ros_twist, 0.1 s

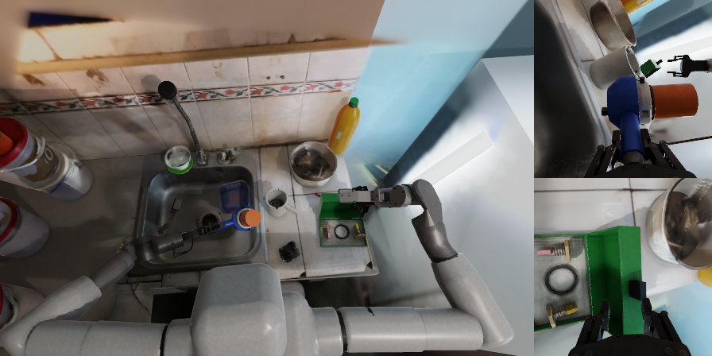R 384 -359 328, 35 29 -89, 94 -7 34, 38. L 344 114 287, 31 -91 -26, -30 -35 89, 24. Camera 42 -45 1238, 45 -2 -89, -8 -100 -2

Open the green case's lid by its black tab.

right_twist: {linear: {x: 0.000, y: 0.000, z: 0.000}, angular: {x: 0.00, y: 0.00, z: 0.00}}
right_gripper: {position: 0.039}
left_twist: {linear: {x: 0.003, y: 0.005, z: -0.009}, angular: {x: 0.01, y: 0.09, z: 0.08}}
left_gripper: {position: 0.000}
